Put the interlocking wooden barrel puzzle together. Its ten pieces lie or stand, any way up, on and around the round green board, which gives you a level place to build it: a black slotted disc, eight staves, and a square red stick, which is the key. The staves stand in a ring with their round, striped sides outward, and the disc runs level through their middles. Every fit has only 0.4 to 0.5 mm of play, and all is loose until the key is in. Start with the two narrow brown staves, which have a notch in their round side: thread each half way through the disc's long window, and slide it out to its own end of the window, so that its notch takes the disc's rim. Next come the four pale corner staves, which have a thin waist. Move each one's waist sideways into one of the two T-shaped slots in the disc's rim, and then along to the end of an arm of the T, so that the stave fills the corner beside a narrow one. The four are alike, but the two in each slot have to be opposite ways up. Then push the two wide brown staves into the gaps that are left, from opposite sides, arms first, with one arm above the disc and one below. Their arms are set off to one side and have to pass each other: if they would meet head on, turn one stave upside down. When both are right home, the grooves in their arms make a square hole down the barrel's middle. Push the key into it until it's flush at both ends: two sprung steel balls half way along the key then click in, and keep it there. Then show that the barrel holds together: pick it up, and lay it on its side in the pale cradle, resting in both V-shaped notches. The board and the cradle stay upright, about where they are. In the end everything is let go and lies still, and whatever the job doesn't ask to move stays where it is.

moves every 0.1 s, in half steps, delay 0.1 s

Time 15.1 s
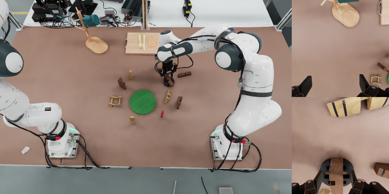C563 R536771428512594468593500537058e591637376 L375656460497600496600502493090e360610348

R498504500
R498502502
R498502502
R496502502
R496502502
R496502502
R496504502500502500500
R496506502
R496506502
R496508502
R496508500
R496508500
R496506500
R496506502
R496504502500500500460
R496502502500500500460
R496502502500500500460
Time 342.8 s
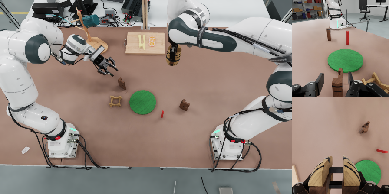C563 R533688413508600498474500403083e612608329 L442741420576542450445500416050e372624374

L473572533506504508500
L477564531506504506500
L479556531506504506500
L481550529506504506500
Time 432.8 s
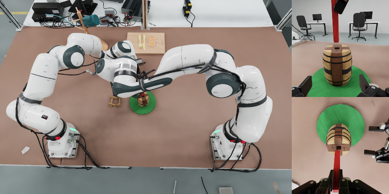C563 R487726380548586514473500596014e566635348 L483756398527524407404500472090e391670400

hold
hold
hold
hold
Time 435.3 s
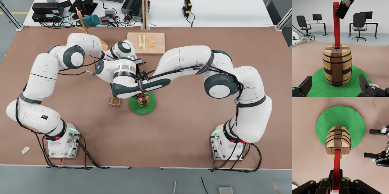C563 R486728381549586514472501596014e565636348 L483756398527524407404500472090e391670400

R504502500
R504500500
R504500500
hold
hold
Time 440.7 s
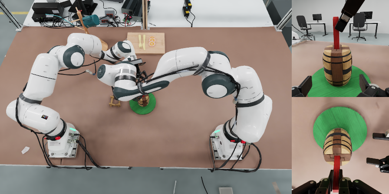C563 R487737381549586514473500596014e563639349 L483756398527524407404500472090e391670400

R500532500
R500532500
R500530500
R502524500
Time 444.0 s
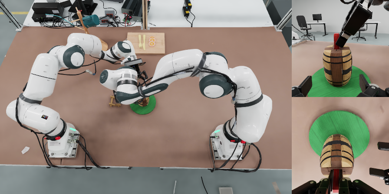C563 R487746381549586515473499596021e562641350 L483756398527524407404500472090e391670400

R498500500500500500506
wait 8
R498500498
R498494500
R500490500
R504480500
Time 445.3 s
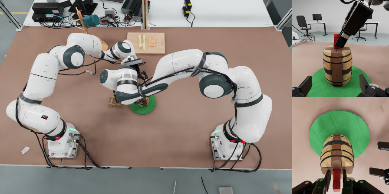C563 R487745381549586515473499596027e562641350 L483756398527524407404500472090e391670400

R508468502
R512460502498500500500
R514454500
R516454500
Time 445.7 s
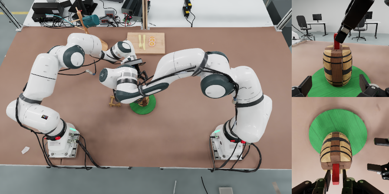C563 R487740382548586516473497596027e563639349 L483756398527524407404500472090e391670400

R518456498492500500500
R518468496490498500500
R518478494490498500500
R516490492490500500500
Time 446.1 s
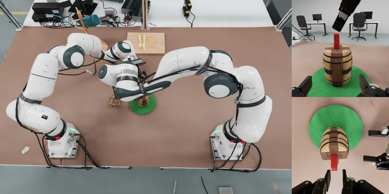C563 R488734383548586517473496596027e565636348 L483756398527524407404500472090e391670400

R514498488490500498500
R514502488490500498477
R514504488490500498477
R512504488490498500478
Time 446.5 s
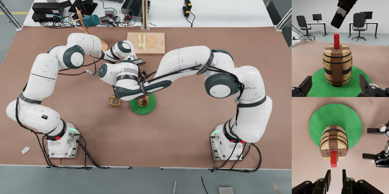C563 R488733383548586517473496596009e565636348 L483756398527524407404500472090e391670400

R510504488490498500494
R510508490492498500500
R510510494
R506518498
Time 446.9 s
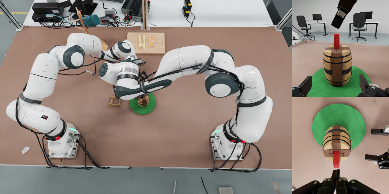C563 R489734382548586514473499596004e566636349 L483756398527524407404500472090e391670400

R504526498
R500534498
R496542500
R496546500
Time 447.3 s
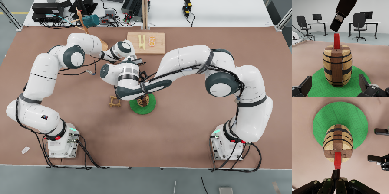C563 R490737381549586514472500596004e566636349 L483756398527524407404500472090e391670400

R494548502
R492540504
R490538506
R490536506
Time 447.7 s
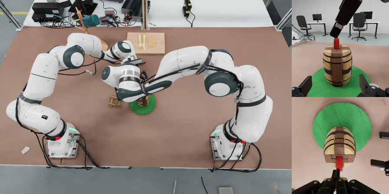C563 R491741380549586513472502596004e565636350 L483756398527524407404500472090e391670400

R490534508
R490534508
R490534508
R490532508
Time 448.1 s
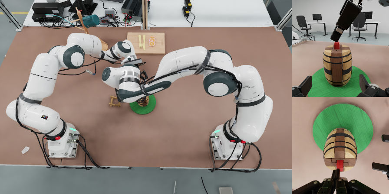C563 R491743380549586512472502596004e565637350 L483756398527524407404500472090e391670400

R492530510
R492528510504504502496
R492526510504504502514
R490522510506504502500
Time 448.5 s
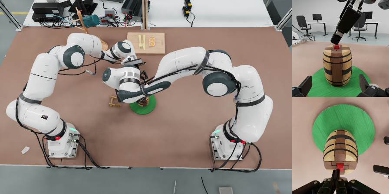C563 R491745380549586512472503596000e565638351 L483756398527524407404500472090e391670400

R490520510506502504500
R488518508506502504490
R488516508506502504486
R490516508506502502487
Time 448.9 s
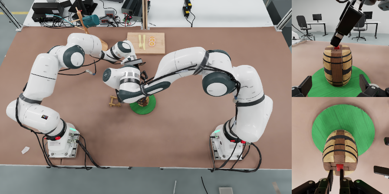C563 R490746380549587512472502596004e564638351 L483756398527524407404500472090e391670400

R492514508
R494512508
R494506510
R496502506
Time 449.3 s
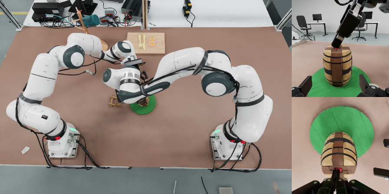C563 R490747381548587512473501596004e564639351 L483756398527524407404500472090e391670400

R496502506
R496502504
R496502504
R496502504
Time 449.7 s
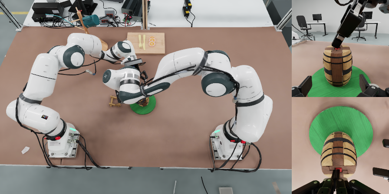C563 R490747381549586514473500596004e564639351 L483756398527524407404500472090e391670400

R498502506
R498502506
R498502506
R498502506
R498502506
R498498506
R498496506
R496484506
R496474504
R490458502
R484444496
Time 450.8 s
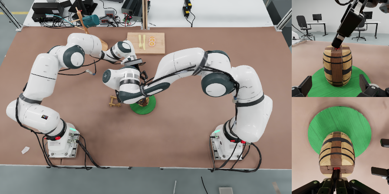C563 R489746382548587514473499596004e564639351 L483756398527524407404500472090e391670400

R486426488
R489412480
R511402472
R533396465494498498496
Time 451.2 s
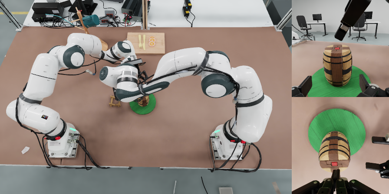C563 R487740382548587515474497596004e564638350 L483756398527524407404500472090e391670400

R539410467492498498514
R555410461492498498500 L500500496
R571414456490498498500 L502502492
R573424456488498496490 L502502490
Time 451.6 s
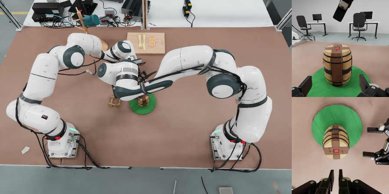C563 R489727380547586518473495596018e568633346 L483756398527524407404500472090e391670400

R581418454488498496486 L505504480
R585414454488498498486 L509508470
R577422454488498498500 L509508466
R579420454490498498500 L513510458
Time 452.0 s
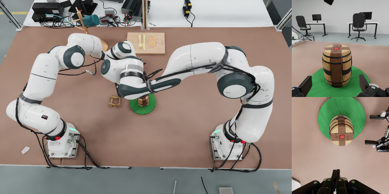C563 R495719378547586517473496596004e574626344 L483756397526524406404499473090e391671399

R577424454490498498500 L515510458502500498500
R573430456490498498496 L515510460
R559450462490498498514 L511506470
R553458465490498498500 L513508468
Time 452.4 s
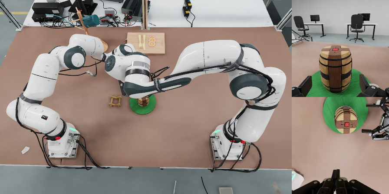C563 R501710375547586517473495596002e581620340 L484758392524523406403498475090e392670399

R549466467488498496500 L513508466504496496500
R545472467488498496490 L511506468504496496500
R537476469488498496486 L511504466504496496500
R531480471488498498487 L509502468506496496500
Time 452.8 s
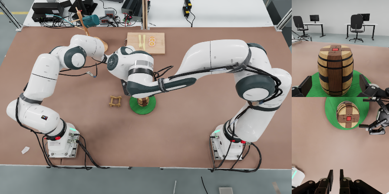C563 R504706374548586518473495596004e584618338 L486759388524522405403497475090e393670398

R529484471488498498500 L509500472506496496500
R529484473488500498500 L509500472506496496500
R527484473488500498500 L509498472506496496500
R527484473490500498496 L509496476506494496500
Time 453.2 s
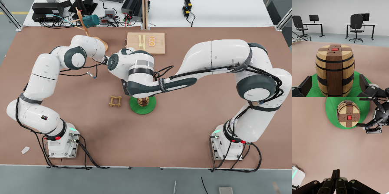C563 R505706373548586517473496596004e585618337 L486760385523522405403497476090e393670398

R523484479492498498514 L507496478504494496500
R518488486 L507494480504494496500
R510494492 L506494484504494496500
R504500496500500500490 L506494488506494496500
